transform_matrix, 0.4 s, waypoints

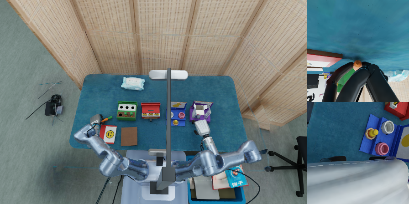R 303 -246 171, 24 44 -87, 89 27 38, 43, tips -10 93 120, -25 127 143, -25 80 84, -39 82 69, -57 80 62. L 396 445 10, 37 -65 -66, 87 49 0, 15, tips 24 95 110, 55 108 136, 46 80 85, 53 84 62, 67 80 48. Camera -134 30 1366, 47 1 -88, 3 -100 0
right matrix: -0.399 0.886 0.235 0.303 0.858 0.269 0.438 -0.246 0.325 0.376 -0.868 0.171; gripper: 0.043; thumb: -0.010 0.093 0.120; index: -0.025 0.127 0.143; middle: -0.025 0.080 0.084; ring: -0.039 0.082 0.069; little: -0.057 0.080 0.062
left matrix: -0.322 0.871 0.370 0.396 0.579 0.491 -0.651 0.445 -0.749 0.005 -0.662 0.010; gripper: 0.015; thumb: 0.024 0.095 0.110; index: 0.055 0.108 0.136; middle: 0.046 0.080 0.085; ring: 0.053 0.084 0.062; little: 0.067 0.080 0.048

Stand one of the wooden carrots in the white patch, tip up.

right matrix: -0.400 0.886 0.235 0.304 0.857 0.271 0.438 -0.247 0.325 0.377 -0.868 0.171; gripper: 0.041
left matrix: -0.327 0.870 0.370 0.395 0.578 0.493 -0.650 0.444 -0.748 0.001 -0.664 0.022; gripper: 0.005
